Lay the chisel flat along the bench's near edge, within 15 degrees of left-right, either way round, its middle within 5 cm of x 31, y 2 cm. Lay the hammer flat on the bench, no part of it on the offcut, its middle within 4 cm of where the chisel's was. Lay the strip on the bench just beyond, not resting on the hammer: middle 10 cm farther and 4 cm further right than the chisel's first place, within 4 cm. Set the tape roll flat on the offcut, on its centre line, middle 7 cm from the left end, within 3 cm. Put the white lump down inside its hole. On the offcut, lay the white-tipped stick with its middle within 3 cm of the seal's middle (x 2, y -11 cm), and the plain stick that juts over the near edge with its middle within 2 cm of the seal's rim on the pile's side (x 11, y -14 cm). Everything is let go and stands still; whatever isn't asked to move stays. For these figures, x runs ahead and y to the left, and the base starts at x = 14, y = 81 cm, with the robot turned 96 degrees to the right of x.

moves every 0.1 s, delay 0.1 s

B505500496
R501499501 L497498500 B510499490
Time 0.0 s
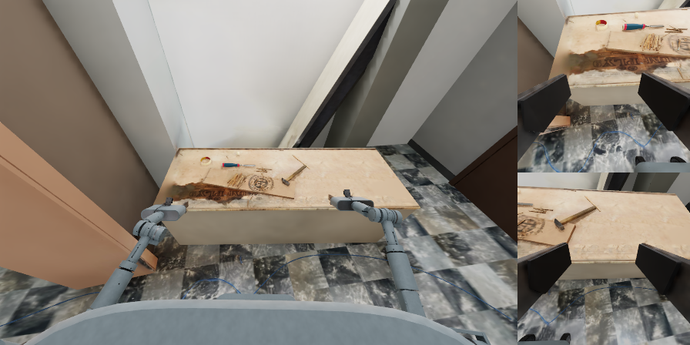C546 R608693389504567574600495500088e608651244 L395699379498565576600503500087e391653233 E500547

R501499501 L497498500 B515498485
L498499501 B518498483
L499499501 B519498482
B519498481
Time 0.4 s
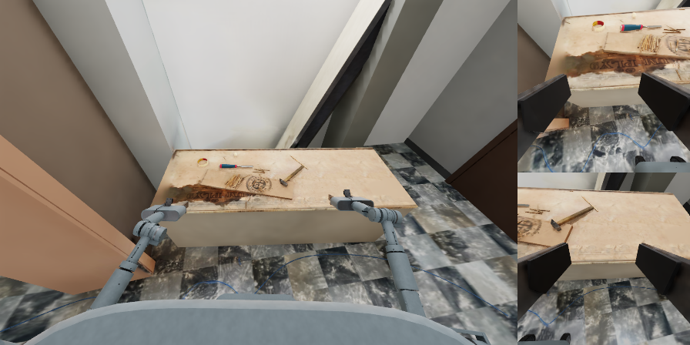C546 R612695392504567574600495499088e611654247 L399701383499565576600503499087e394656237 E500547

B519497481
B519497480
B519497480
B519497480
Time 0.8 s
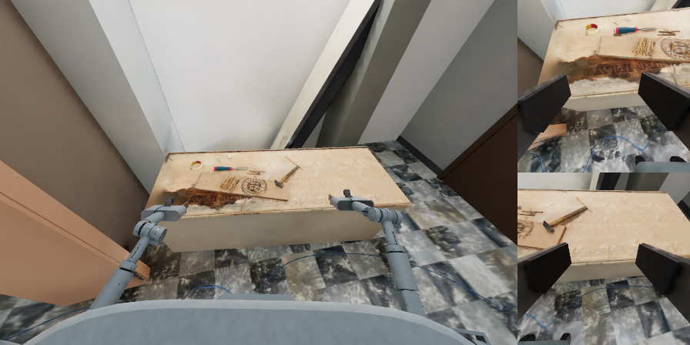C545 R611691392503567574600495500088e611649247 L398697381498566576600503500087e395651235 E500547

B519497480
B519497480
B520497480
B520497481
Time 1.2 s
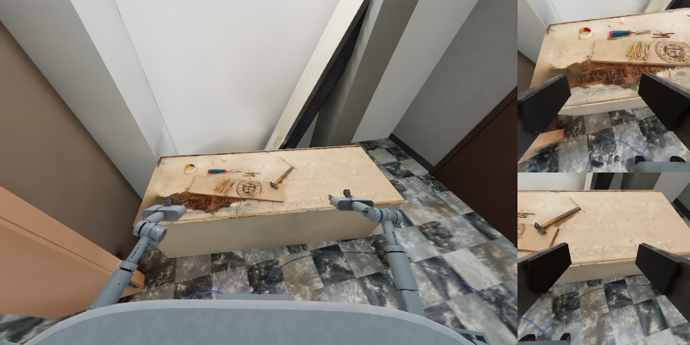C546 R610691391504567574600495499088e608650246 L397697383499566576600503498087e392652237 E500547

B520498481
B519498480
B519498480
B519497480
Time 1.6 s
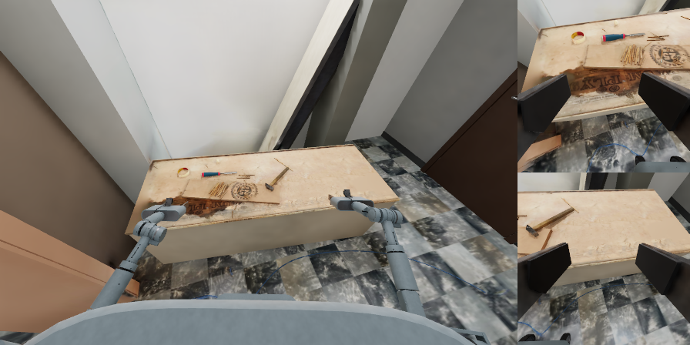C546 R611695395505567574600495499088e609654250 L398702388499566576600503498087e392656241 E500547

B519497480
B519497480
B519497481
B519497480
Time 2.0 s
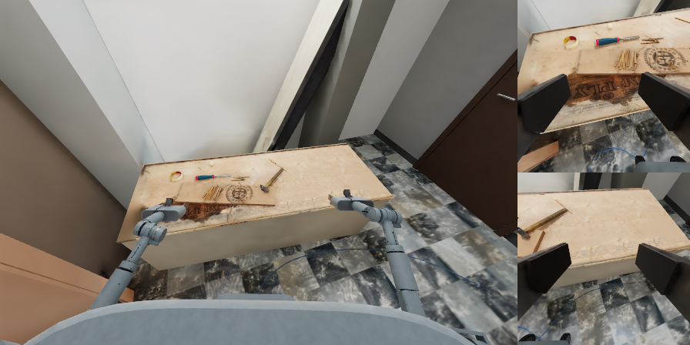C546 R607689392503567574600495500088e608648246 L394695380498566575600503500087e391650234 E500547

B520497480
B520498480
B520498480
B520498480
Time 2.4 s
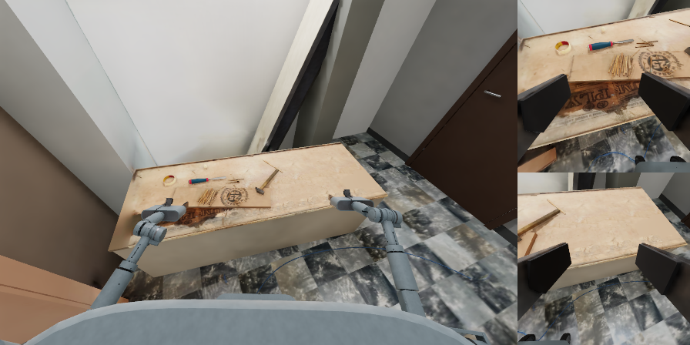C546 R611695391504567574600495499088e610653245 L397701381499566575600503499087e393656235 E500547

B519497481
B519497480
B519497480
B519497480
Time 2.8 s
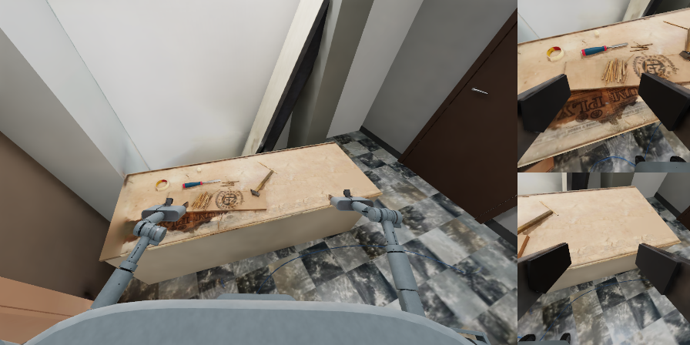C546 R606695389504567574600495499088e605654243 L393701380499566575600503499087e389656233 E500547

B519498480
B519498481
B519498481
B520497480
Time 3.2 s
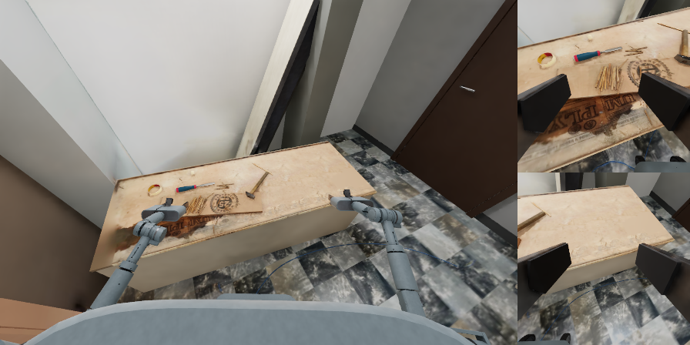C546 R612695394504567574600495499088e611653249 L399701385499566575600503499087e395655238 E500547

B520497480
B520497480
B520497480
B519498481
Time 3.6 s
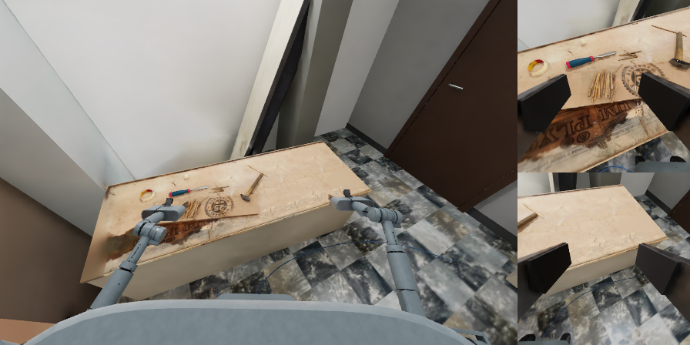C546 R608694394504567574600495500088e608652249 L395700384498566575600503500087e391654237 E500547

B519498480
B519498480
B519498480
B519497480
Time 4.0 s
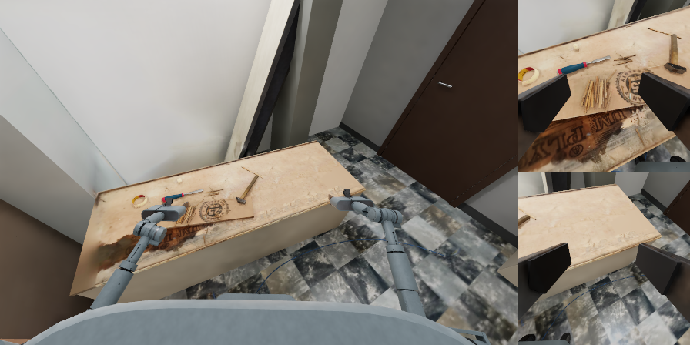C546 R614692392504567574600495499088e612651247 L400698385499566576600503499087e395653238 E500547

B520497481
B520497480
B520498480
B520498480
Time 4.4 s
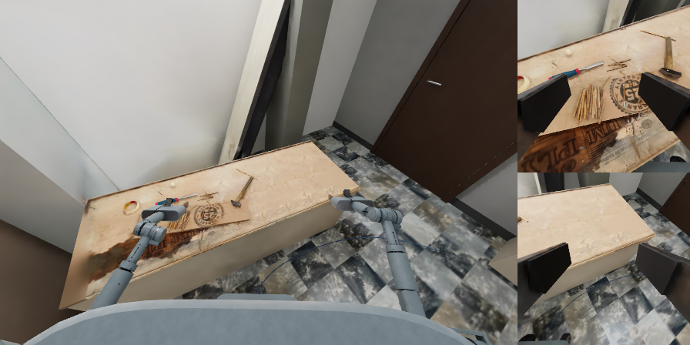C546 R608690391504567574600495499088e607649245 L395696381499566575600503499087e391651235 E500547

B519498480
B519498480
B519497481
B519497480
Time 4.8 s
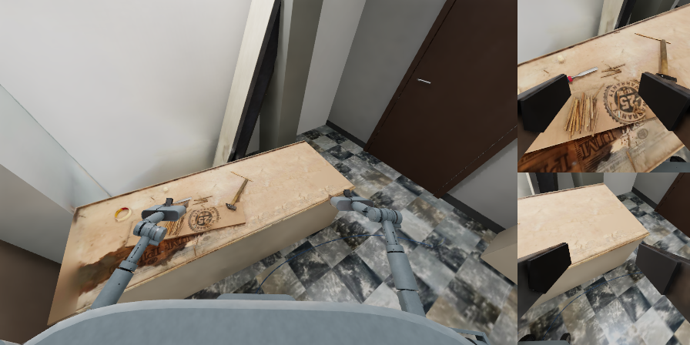C546 R611692392504567574600495499088e609651247 L397699384499566576600503499087e392653238 E500547

B520497480
B520498480
B520498480
B520498481
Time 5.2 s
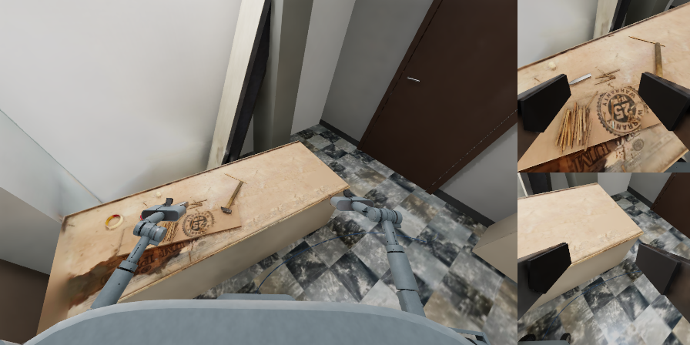C546 R610690396504567574600495499088e609648251 L397696387499566576600503499087e392650241 E500547

B519498481
B519498480
B519498480
B519498480
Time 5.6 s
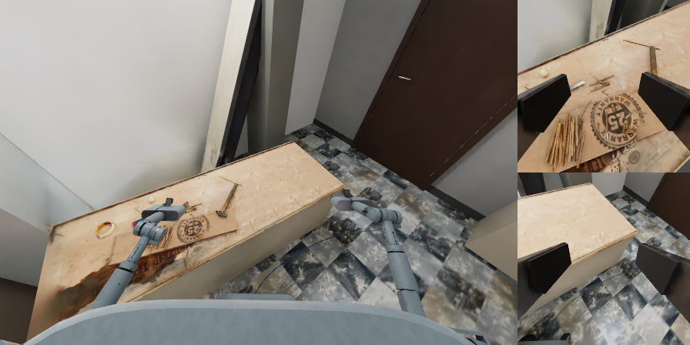C546 R611693388504567574600495499088e610651242 L398699379499566575600503499087e393653232 E500547

B520497480
B520497480
B520497481
B520498481
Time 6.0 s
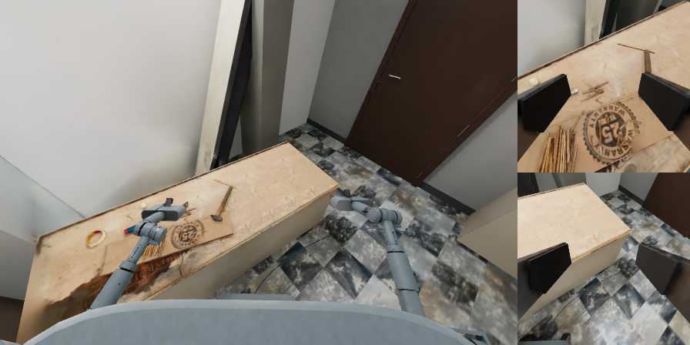C546 R611694389504567574600495499088e609653244 L398700380499566575600503499087e393655234 E500547

B519498480
B519498480
B519498480
B519498480
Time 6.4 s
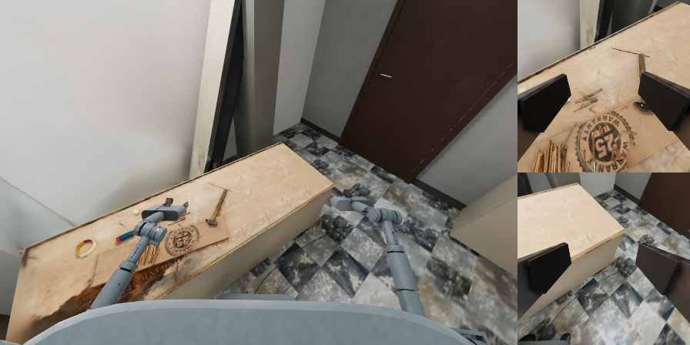C545 R613692392505567574600495498088e611650247 L400698385499566576600503498087e394653239 E500547

B520498480
B520498480
B520498480
B520498480
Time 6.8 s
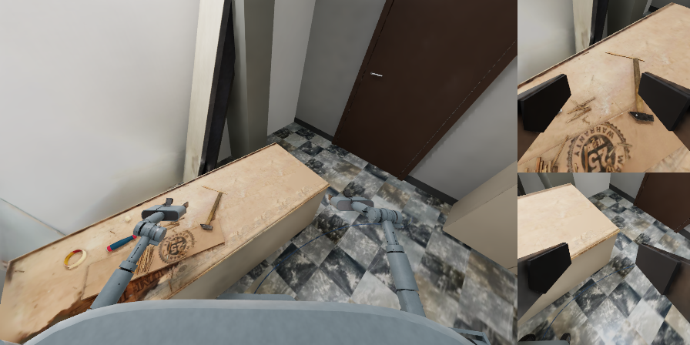C546 R610692384505567574600495498088e608651239 L397698377499566576600503498087e391653230 E500547

B520498481
B519498480
B519498480
B519498480
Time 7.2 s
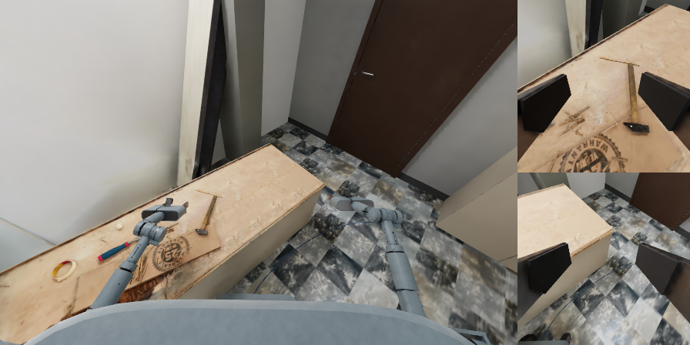C546 R611695391504567574600495499088e610653246 L398701382499566575600503499087e393655236 E500547

B520498480
B520498480
B520498481
B520498481
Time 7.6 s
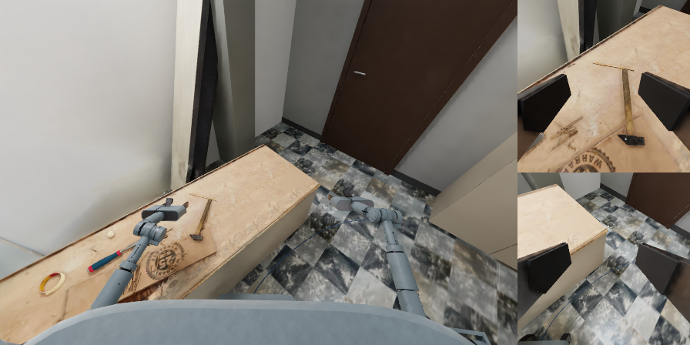C546 R611691390504567574600495499088e610650245 L398697381499566575600503499087e393652235 E500547

B519498480
B519498480
B519498480
B520498480
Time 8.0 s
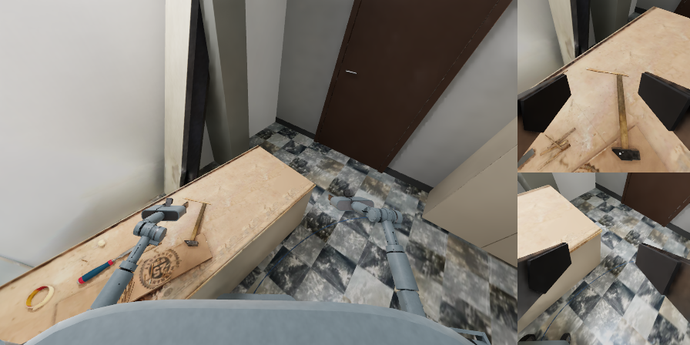C546 R611695393504567574600495499088e610654247 L398701384499566575600503499087e393656237 E500547

B520498480
B520498480
B520498481
B519498481
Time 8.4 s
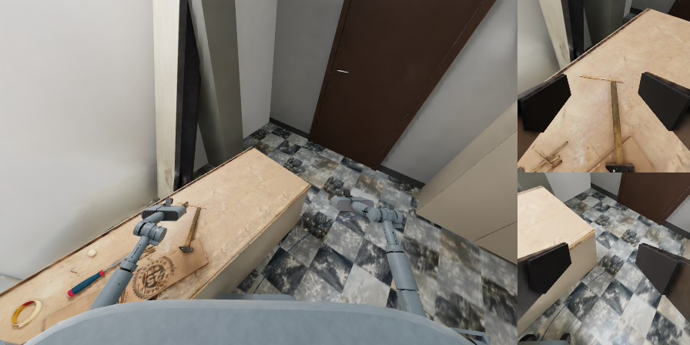C546 R612690394504567574600495500088e612649249 L399696384498566575600503500087e396651237 E500547

B519498480
B514498486
B510499491
B505500495
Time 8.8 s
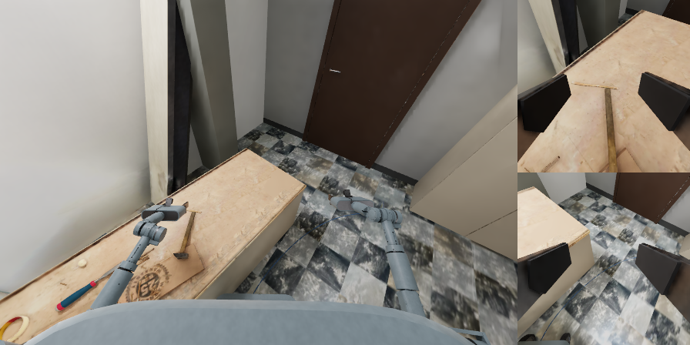C546 R611693395504567574600495499088e610652249 L397700385499566575600503499087e393654239 E500547

hold
hold
hold
hold
L500500500499515518460
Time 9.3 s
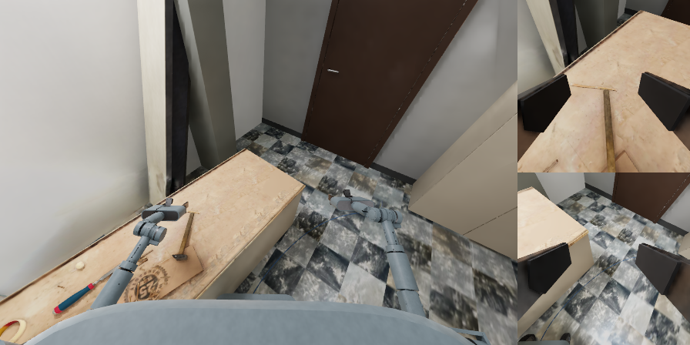C546 R610693395504567574600495500088e610652249 L397700385498566575600503499087e391654239 E500547

L500500500499530536460
L499500500498535540476
L499500499498535540494
L498501499498535541500
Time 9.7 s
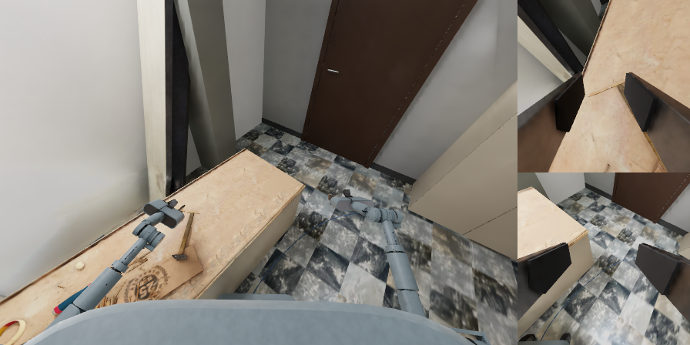C546 R610693395504567574600495500088e610652249 L397700384498566575578548460050e373649242 E500547

L499500500498534541500
L500500500500519522500
L498499501500504505500
hold
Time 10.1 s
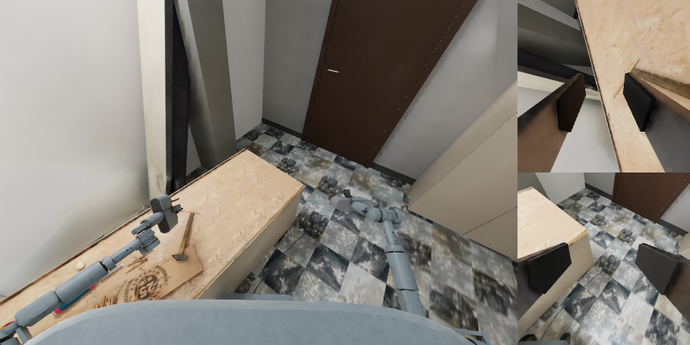C546 R610693395504567574600495500088e610652249 L396700385498566576530572438048e355641249 E500547

hold
L494504499499499500500e500500498
L477513494496497502500e498499495
L455526486492494504500e495498493
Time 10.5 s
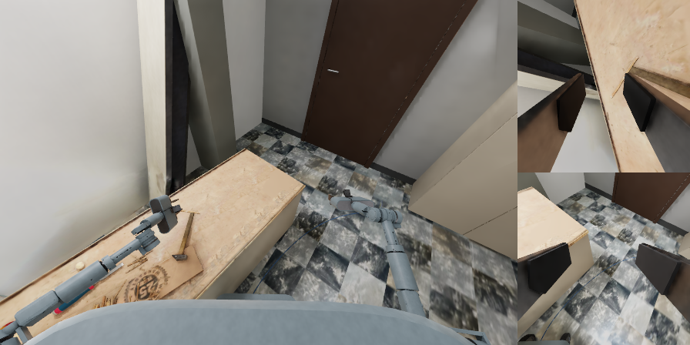C546 R610693395504567574600495500088e610652249 L394701384497567574531571437048e355641249 E500547

L433536476488492505500e493496489
L419542465484490505500e491495487
L410545453482488504500e490494486
L405545441480488502500e489493483
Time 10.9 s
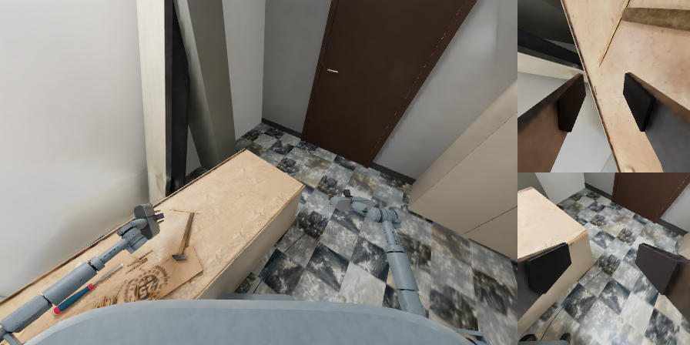C546 R610693395504567574600495500088e610652249 L364717372483579558535560428048e352639244 E500547

L404543427478487500500e489492482
L411536420479486498500e489492481
L421529416481487495500e489491481
L435521417483488492500e489491481
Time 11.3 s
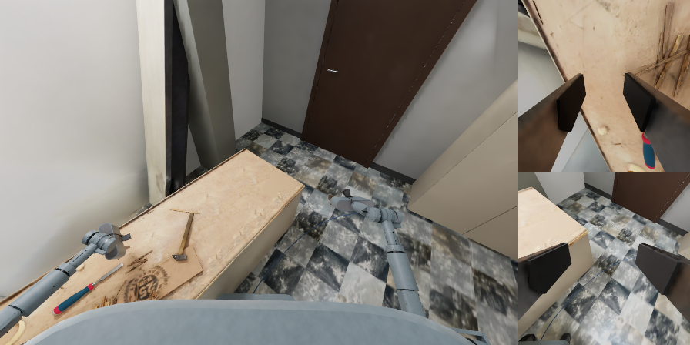C546 R610693395504567574600495500088e610652249 L325734341476593526550535421048e348636237 E500547

L447514422486489491500e490491483
L460509430490490489500e491491484
L470504439492491489500e493492486
L479500451495492490500e494493489
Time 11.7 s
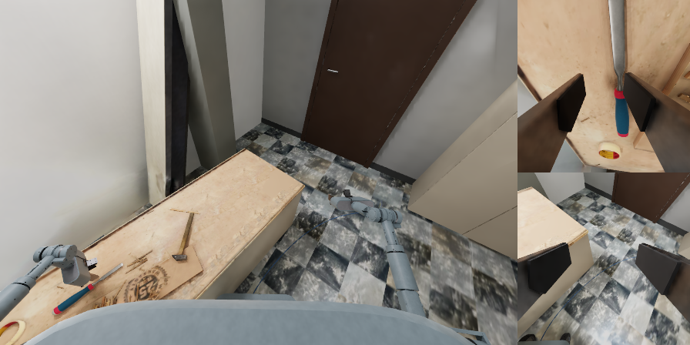C546 R610693395504567574600495500088e610652249 L304740309488599504565511425048e344633229 E500547

L485497463498494491500e495494490
L491497475499496493500e496495493
L495498486499497496500e497497497
L499499495e499499499
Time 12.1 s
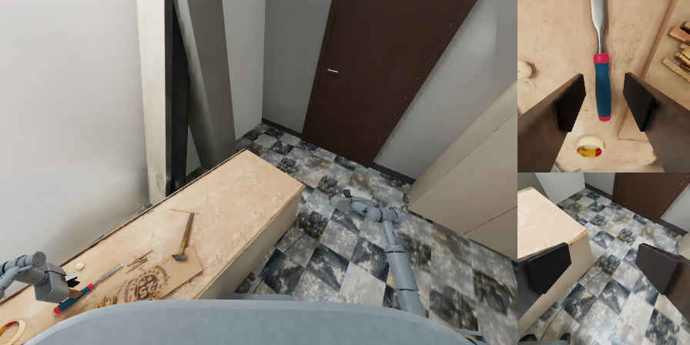C546 R610694395504567574600495500088e610652249 L298739295500600500572500430048e342630226 E500547

L500500499
hold
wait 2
L498508500e501501505
L493527499500498500500e503505516
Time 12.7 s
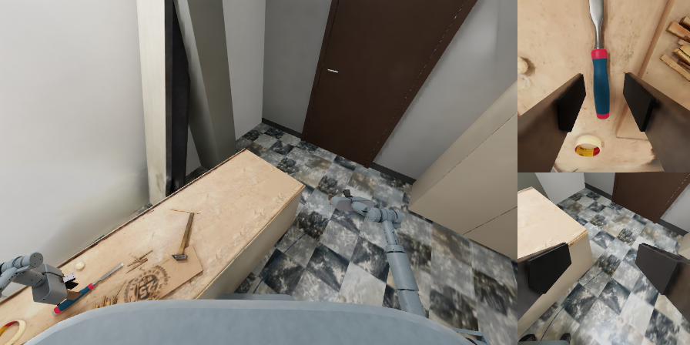C546 R610694395504567574600495500088e610652249 L297740293500600499572499431048e341630226 E500547

L490539495500495500500e505507524
L493530497500496500500e504505521
L499512499e502502510
L500502500
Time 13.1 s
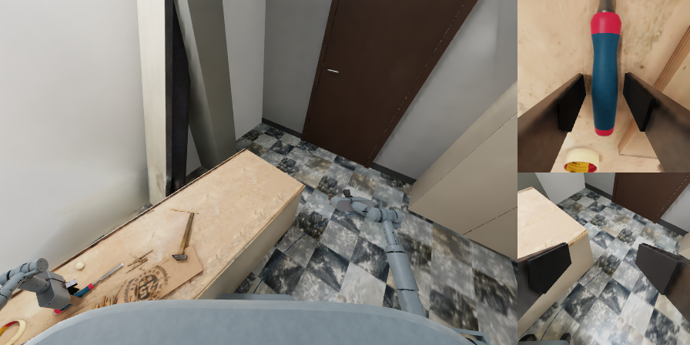C546 R610694395504567574600495500088e610652249 L293752291499600499576500435048e343632233 E500547

hold
hold
hold
hold
L500500501500500500472
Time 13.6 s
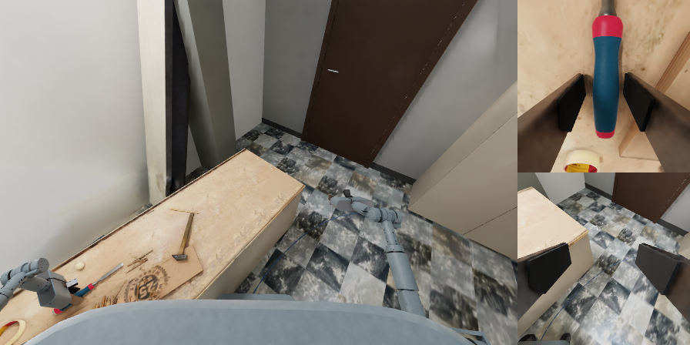C546 R610694395504567574600495500088e610652249 L293752292499600499576500435048e343632233 E500547

L501500500500500500472
L501500500500500500488
L500500500500500500489
L500500501500500500489
hold
L500482500
L500464500
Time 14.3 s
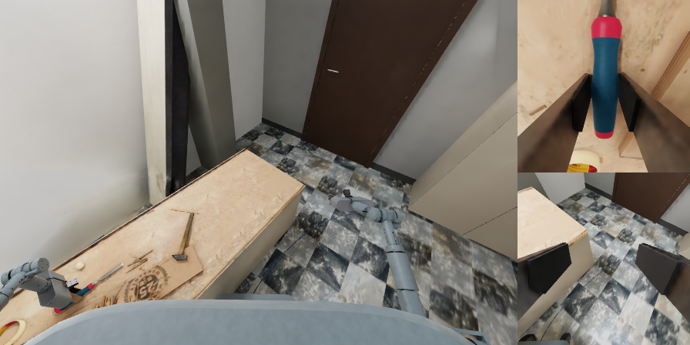C546 R610694395504567574600495500088e610652249 L294751292500600499575499434032e342631232 E500547

L504456492500502500490
L507451485500503500490
L513454476
L517455471
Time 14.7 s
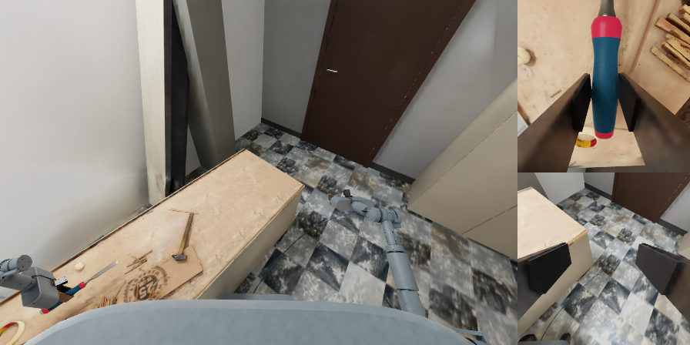C546 R610693395504567574600495500088e610652249 L297732289501600499574499432032e341628218 E500547

L521463463
L525469459
L515484475
L503497493
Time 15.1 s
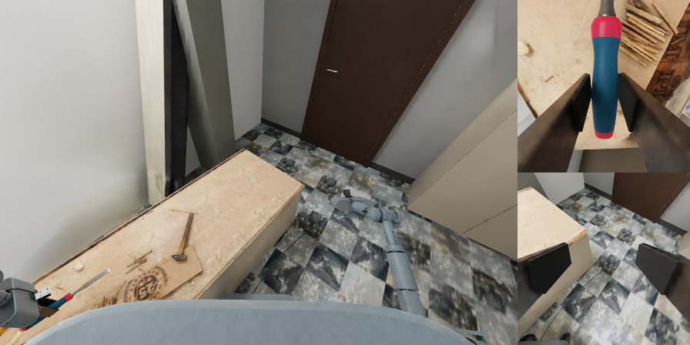C546 R610694395504567574600495500088e610652250 L305717274501600499573499432032e345624200 E500547

L500502498
hold
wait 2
L505506493e506502494
L520522472500501499490e522505478
